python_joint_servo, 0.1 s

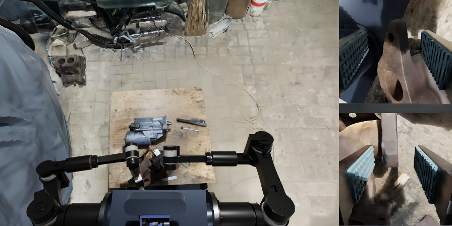R joints -29 86 -94 42 76 57, 300 48 91, 33 24 -91, 57 -82 -1, 41. L joints 30 61 -108 108 -90 -17, 133 153 53, -21 5 -98, 88 45 -17, 53. Camera 68 -48 1346, 37 1 -93, -1 -100 -2
right.servo_j([-0.500, 1.499, -1.635, 0.726, 1.324, 0.997])
right.gripper.move(0.041)
left.servo_j([0.518, 1.072, -1.889, 1.876, -1.564, -0.295])
left.gripper.move(0.053)

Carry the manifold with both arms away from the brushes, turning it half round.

right.servo_j([-0.504, 1.497, -1.633, 0.723, 1.319, 0.993])
right.gripper.move(0.040)
left.servo_j([0.526, 1.065, -1.894, 1.885, -1.558, -0.289])
left.gripper.move(0.056)
